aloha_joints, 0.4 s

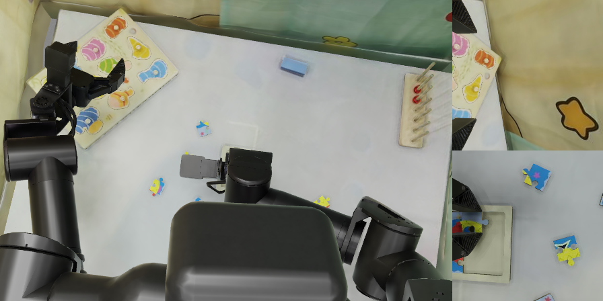R joints -25 -8 81 -80 26 69 46, 239 3 21, 0 0 -100, 100 1 0, 27. L joints 5 6 19 -90 -10 21 -35, 474 341 147, 78 -19 -60, -24 -97 0, 103. Camera 107 19 1331, 15 2 -99, 13 -99 0
[0.095, 0.110, 0.327, -1.567, -0.180, 0.368, -0.608, 1.00, -0.434, -0.142, 1.416, -1.400, 0.454, 1.197, 0.799, 0.26]

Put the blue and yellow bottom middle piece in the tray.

[0.095, 0.110, 0.327, -1.567, -0.180, 0.368, -0.608, 1.00, -0.433, -0.140, 1.413, -1.396, 0.452, 1.194, 0.797, 0.41]
